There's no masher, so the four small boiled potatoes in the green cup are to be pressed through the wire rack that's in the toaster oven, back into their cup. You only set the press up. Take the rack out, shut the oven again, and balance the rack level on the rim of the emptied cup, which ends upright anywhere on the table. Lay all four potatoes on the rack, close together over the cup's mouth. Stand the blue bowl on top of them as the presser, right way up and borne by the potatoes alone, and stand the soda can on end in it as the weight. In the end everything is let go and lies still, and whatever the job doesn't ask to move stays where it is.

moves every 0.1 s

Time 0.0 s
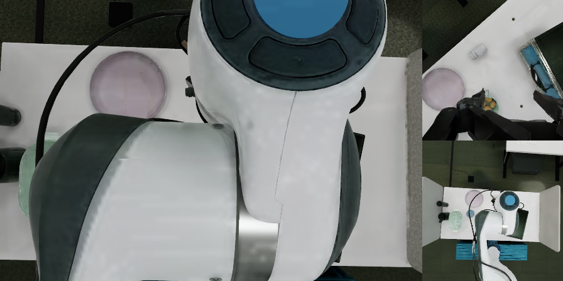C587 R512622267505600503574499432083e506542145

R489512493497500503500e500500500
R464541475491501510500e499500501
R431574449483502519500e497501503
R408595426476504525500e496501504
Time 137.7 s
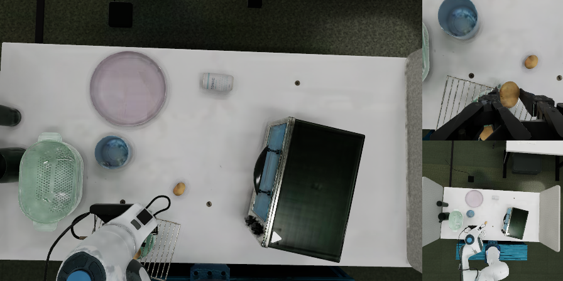C587 R456692203499600500600501501035e500539124

R475497464499491499490
R474499463500491500490
R473500464500491500490
R474501467500492500490
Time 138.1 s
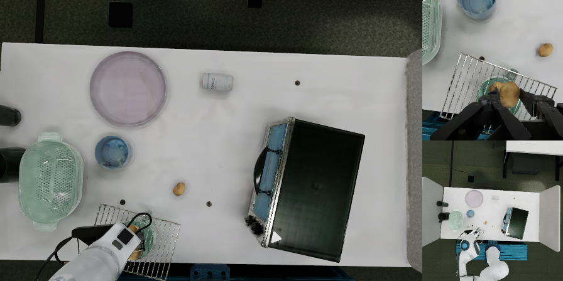C587 R448693190500600499599501510035e501540120

R480500478501494500490
R483501484501496500490
R485503487501497500490
R485504489501497500490
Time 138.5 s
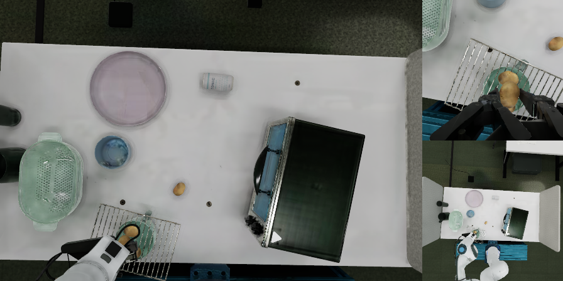C587 R444694184500600498599500515035e501540118

R485504490501497500490
R486504491
R486504493501498500490
R487504494
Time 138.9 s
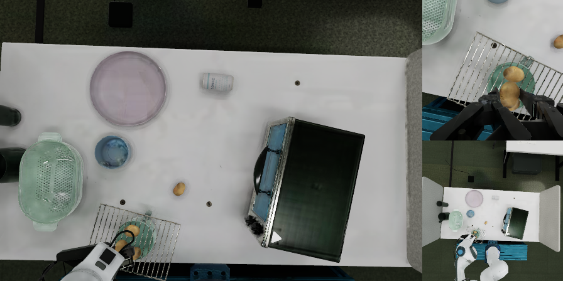C587 R442696180500600500598500519035e501540118

R487504495500498500490
R487505495
R487505495
R488505497
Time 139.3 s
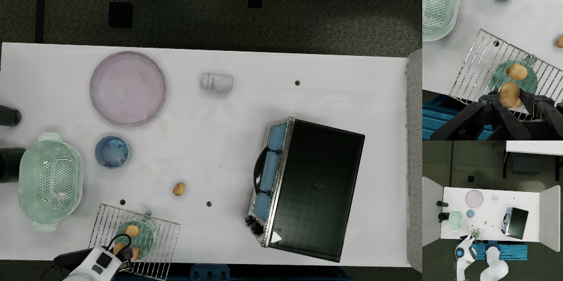C587 R440696179501600500598499520035e501540117

R489504498
R490504499
R490504500
R490504500
R490504500
R491504500
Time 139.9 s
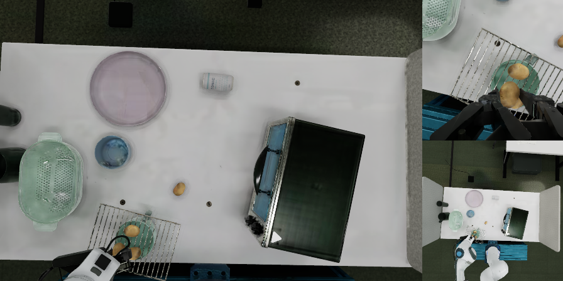C587 R440696178500600501598499520035e500540118

R492504500
R494502501
R495501502
R498500502
